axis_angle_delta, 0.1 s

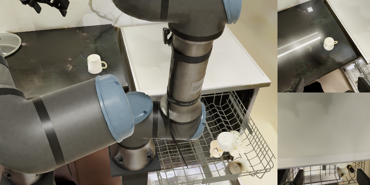R 354 -428 160, -3 -19 -98, 1 -98 19, 88. L 304 42 373, 43 -21 -88, -42 -91 1, 88. Camera -593 -97 805, 74 -11 -67, -15 -99 0

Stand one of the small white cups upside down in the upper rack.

right position: -5.7 -8.3 -6.6; rotation: 0.92 0.39 0.01 4.2
left position: 0.0 0.0 0.0
